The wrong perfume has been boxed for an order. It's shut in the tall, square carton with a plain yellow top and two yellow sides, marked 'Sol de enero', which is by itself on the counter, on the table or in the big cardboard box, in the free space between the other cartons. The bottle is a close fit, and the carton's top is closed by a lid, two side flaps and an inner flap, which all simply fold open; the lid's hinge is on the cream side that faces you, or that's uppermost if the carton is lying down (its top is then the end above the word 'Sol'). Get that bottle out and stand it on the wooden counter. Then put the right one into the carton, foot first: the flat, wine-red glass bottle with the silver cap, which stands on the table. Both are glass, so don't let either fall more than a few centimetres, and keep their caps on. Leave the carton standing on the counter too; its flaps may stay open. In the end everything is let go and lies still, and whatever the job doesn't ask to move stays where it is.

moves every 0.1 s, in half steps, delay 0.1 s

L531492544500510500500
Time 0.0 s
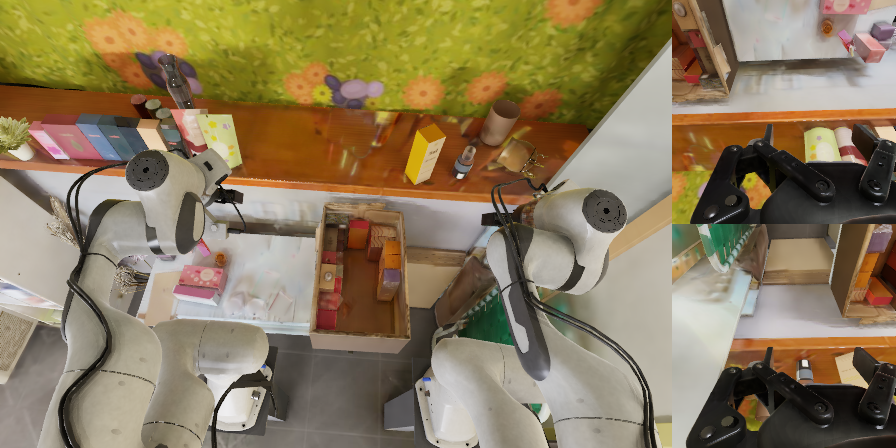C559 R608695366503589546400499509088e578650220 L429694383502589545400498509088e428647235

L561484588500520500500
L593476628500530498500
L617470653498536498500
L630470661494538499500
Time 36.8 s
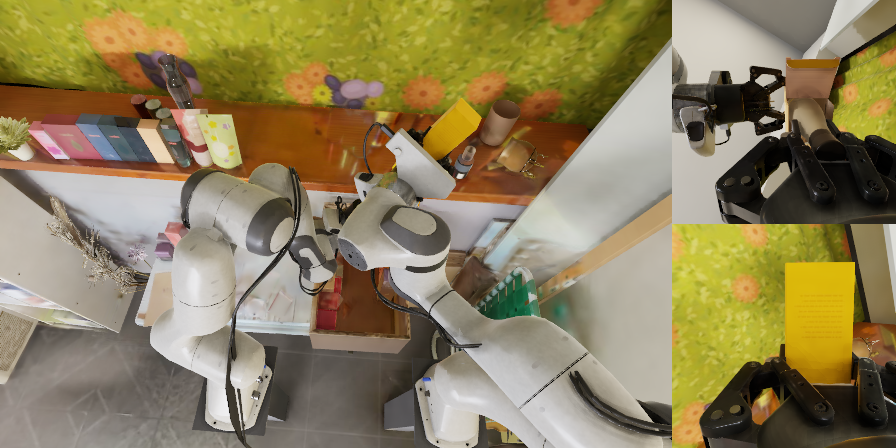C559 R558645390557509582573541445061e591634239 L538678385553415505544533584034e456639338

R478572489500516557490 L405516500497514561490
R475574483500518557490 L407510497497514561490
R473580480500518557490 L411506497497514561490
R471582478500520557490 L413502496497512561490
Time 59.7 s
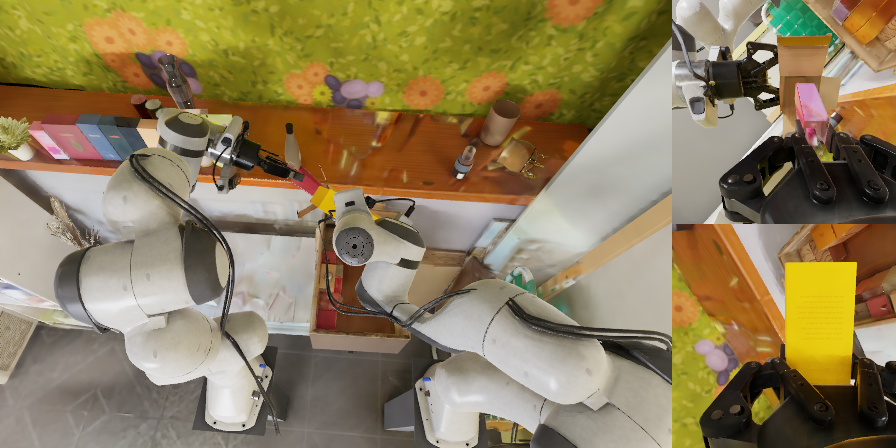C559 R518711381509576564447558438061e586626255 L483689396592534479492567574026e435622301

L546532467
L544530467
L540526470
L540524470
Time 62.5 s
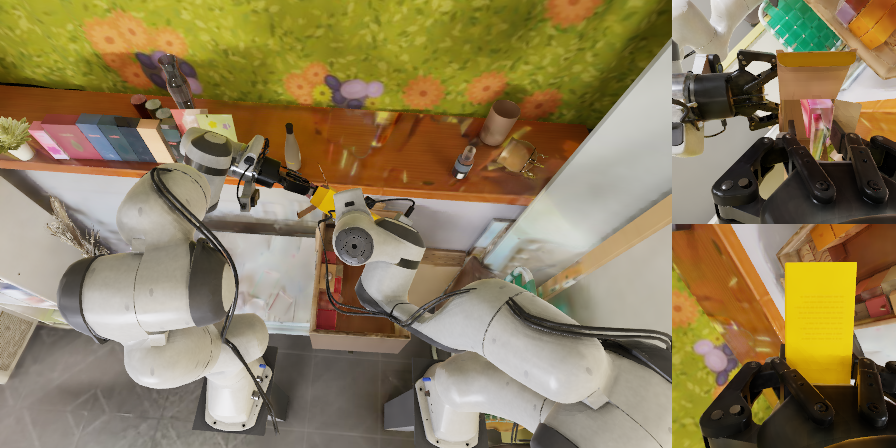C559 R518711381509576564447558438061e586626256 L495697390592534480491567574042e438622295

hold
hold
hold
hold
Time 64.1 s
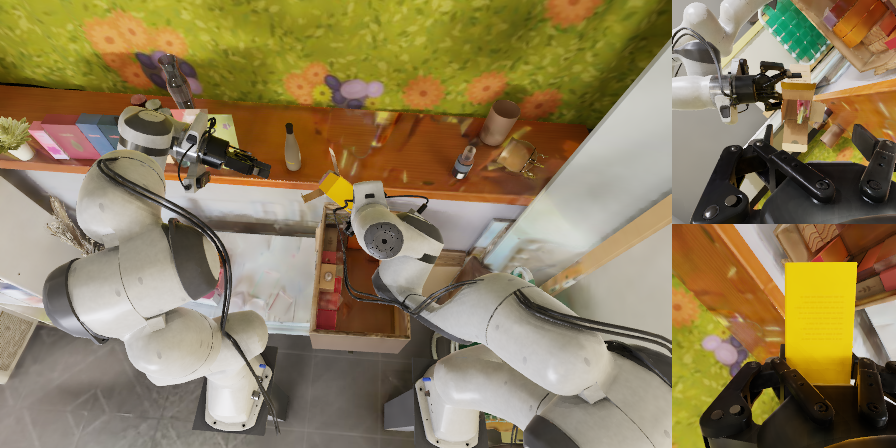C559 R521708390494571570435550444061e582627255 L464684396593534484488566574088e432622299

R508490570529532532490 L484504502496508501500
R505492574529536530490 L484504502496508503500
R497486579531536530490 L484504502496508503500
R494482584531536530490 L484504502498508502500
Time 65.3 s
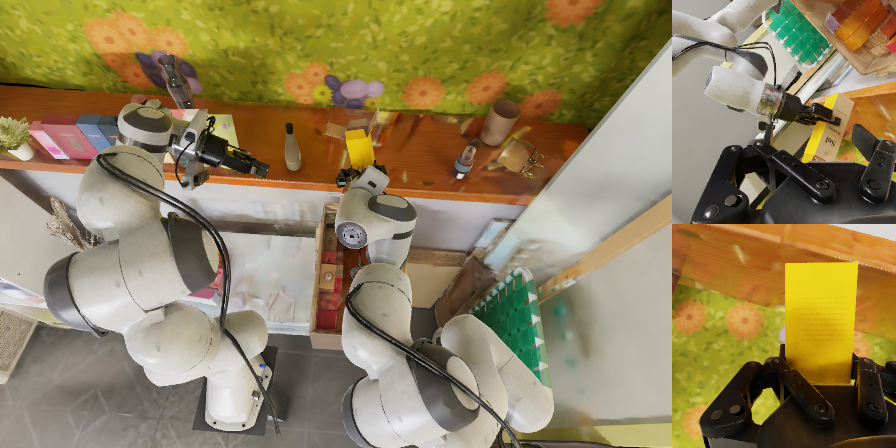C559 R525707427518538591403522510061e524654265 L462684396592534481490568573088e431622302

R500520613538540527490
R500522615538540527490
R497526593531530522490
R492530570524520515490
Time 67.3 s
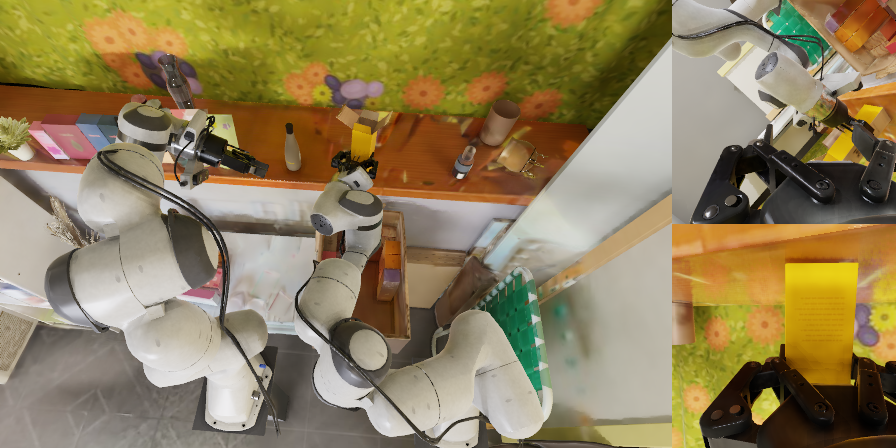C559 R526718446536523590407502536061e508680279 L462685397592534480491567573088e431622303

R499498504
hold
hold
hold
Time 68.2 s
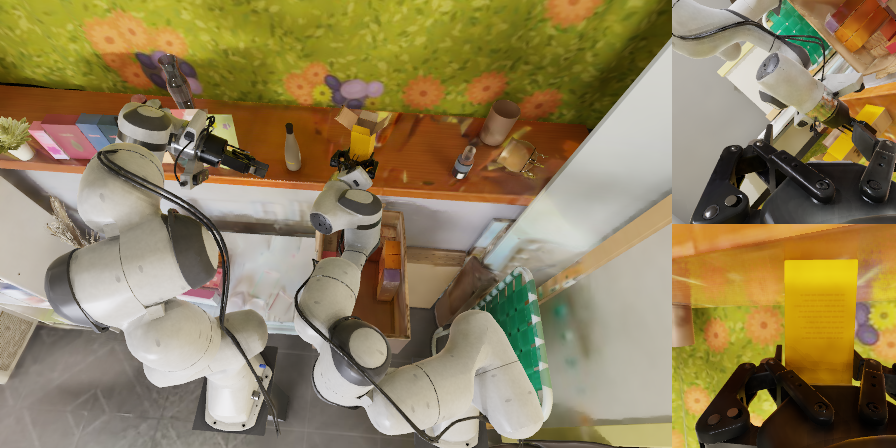C559 R525717446535523591407500536074e508680280 L462685397592534480491567573088e431622303

R502500500500500498509
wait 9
R496496484
R492494471
R486490458
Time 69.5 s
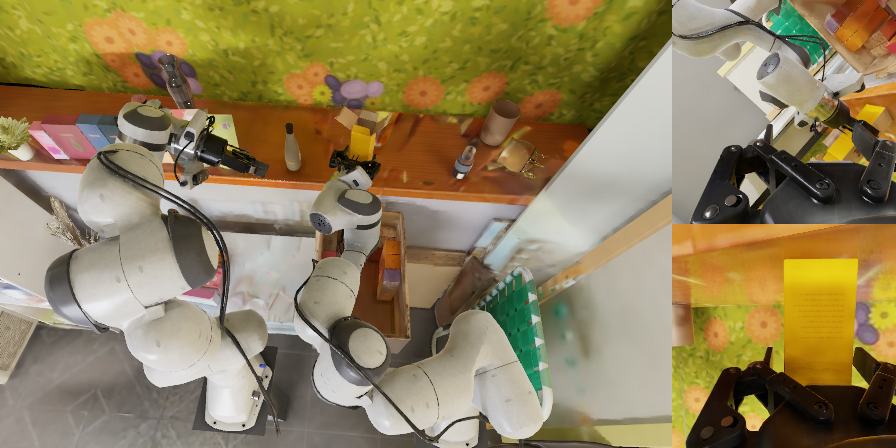C559 R525717447536523591407500536088e508680279 L462685397592534480491567573088e431622303

R484486446
R482484434
R483486426
R485486421
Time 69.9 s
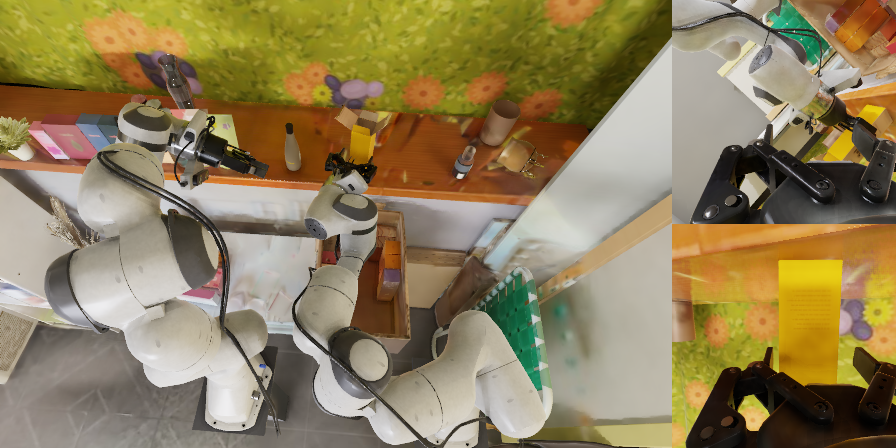C559 R522715442535522591407501536088e509680274 L462685396592534480491567573088e431622303

R486488419
R492492428
R495496440
R504502459494500503500
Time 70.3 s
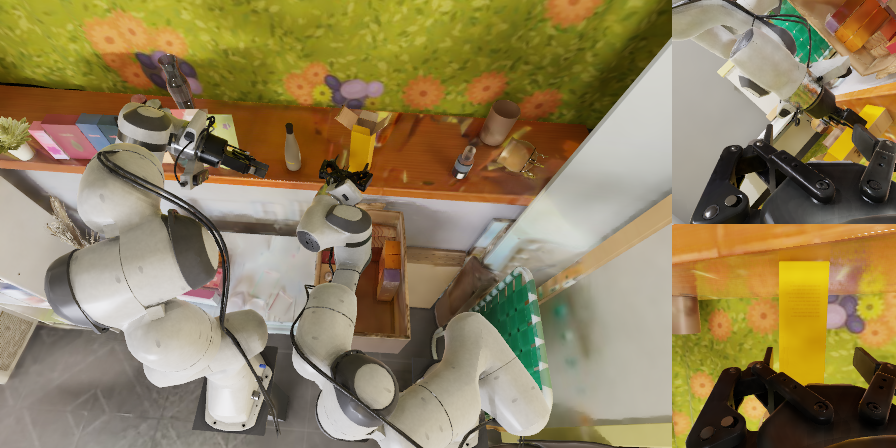C559 R517712432535520591407501536088e510679264 L462685396592534480491567573088e431622303

R508506475494500503500
R512508482494500503500
R512508486494500503500
R508506487494500503500
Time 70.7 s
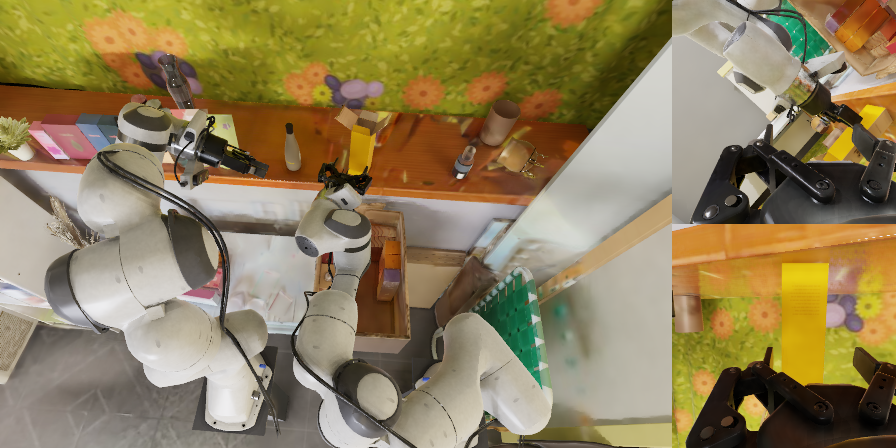C559 R518712430536520591407501536088e511679262 L462685396592534480491567573088e431622303

R506506487494500503500
R506506487494500503500
R506506487494500503500
R506506487494500503500
R506506487494500503500
R504506487494500503500
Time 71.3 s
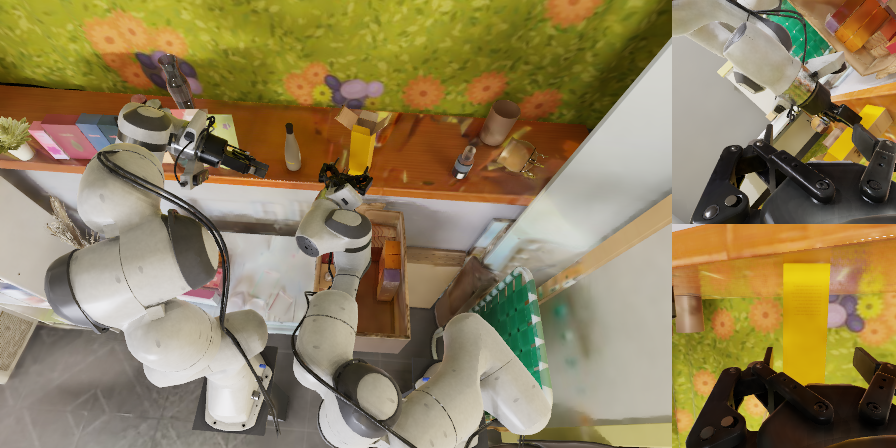C559 R518712430536520591407501536088e511679261 L462685396592534480491567573088e431622303

R503504490494500503500
R501504494
R501502496
hold
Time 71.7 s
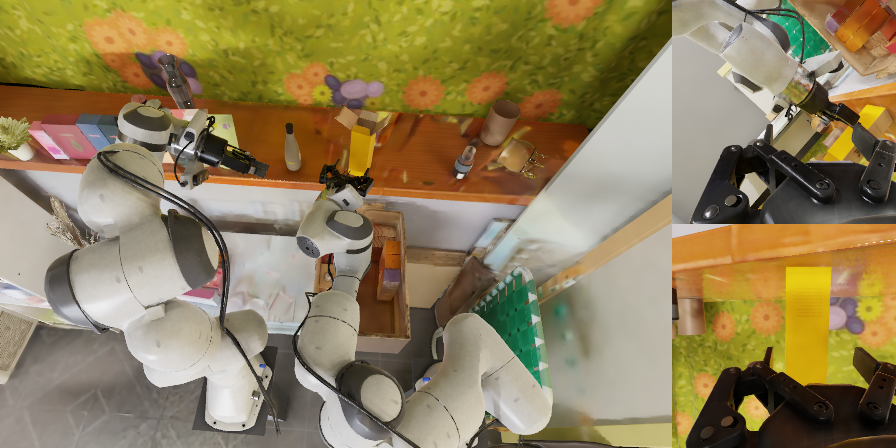C559 R518712428536522591407501536088e512677261 L462685396592534480491567573088e431622303

hold
hold
hold
hold
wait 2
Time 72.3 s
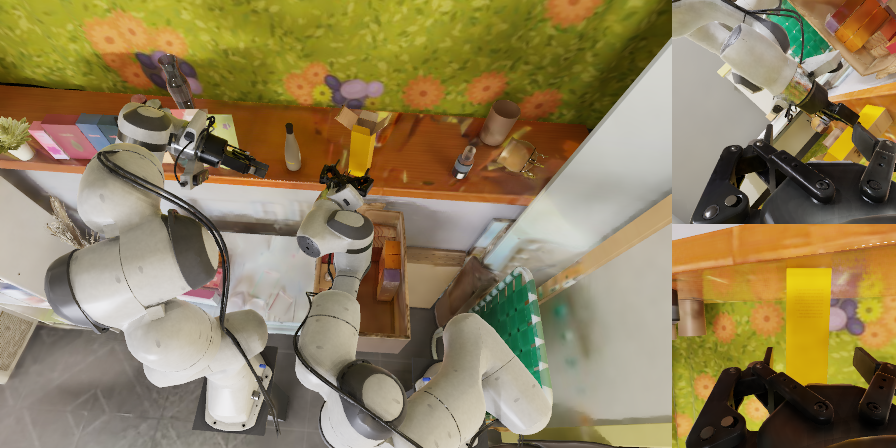C559 R518713428535523591407501536088e512677261 L462685396592534480491567573088e431622303

hold
hold
hold
hold
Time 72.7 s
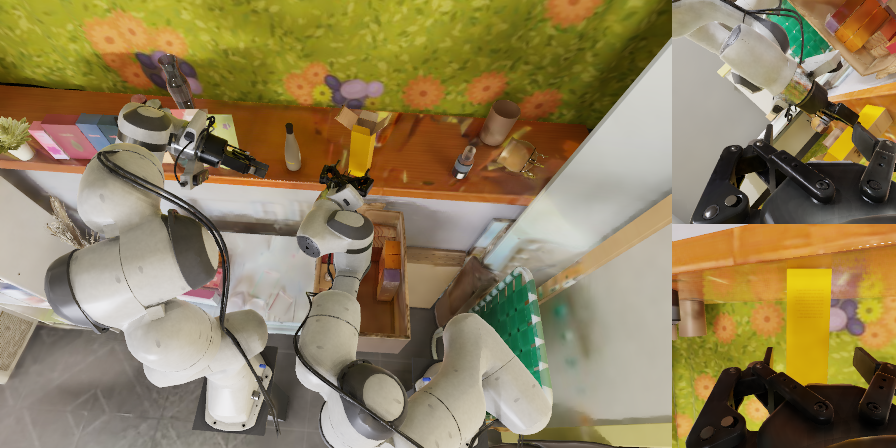C559 R519713428536523591407501536088e512676260 L462685396592534480491567573088e431622303

hold
hold
hold
hold
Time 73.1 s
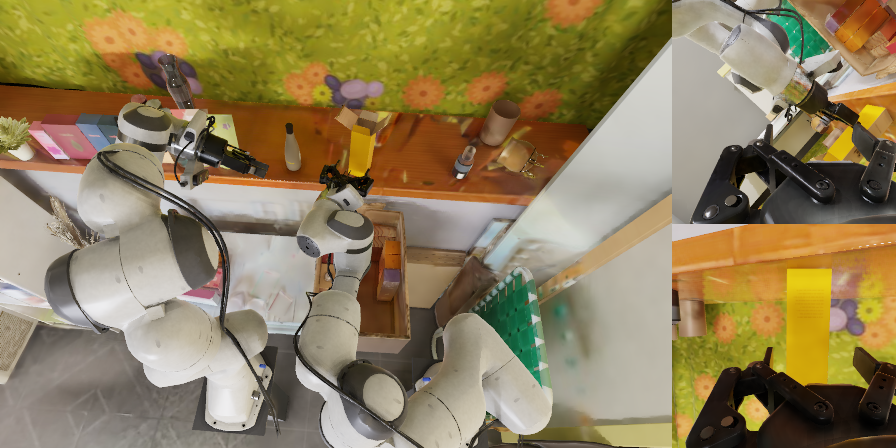C559 R519713428536523591407501536088e512676260 L462685396592534480491567573088e431622303

hold
hold
hold
hold
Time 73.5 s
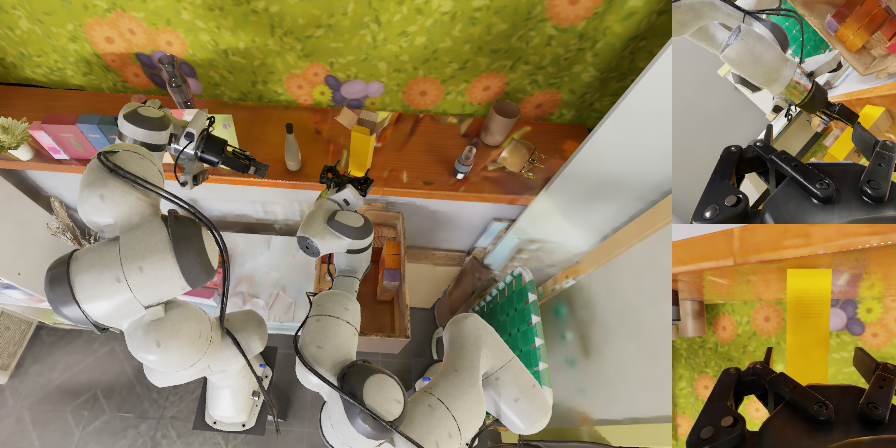C559 R519713428536523591407501536088e512676260 L462685396592534480491567573088e431622303

done
